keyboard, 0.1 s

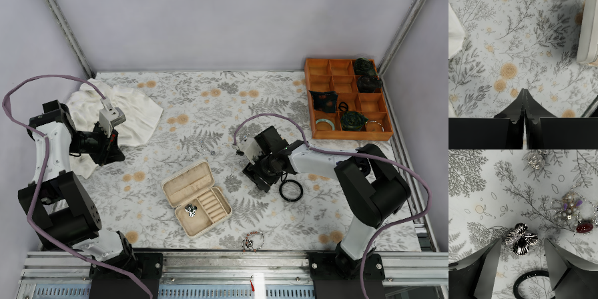R 107 954 448, -34 91 24, 58 1 82, 55. L -313 804 459, 62 70 35, 63 -18 -76, 0. Camera 971, -2 86 51, 100 2 0

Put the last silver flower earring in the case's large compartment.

-
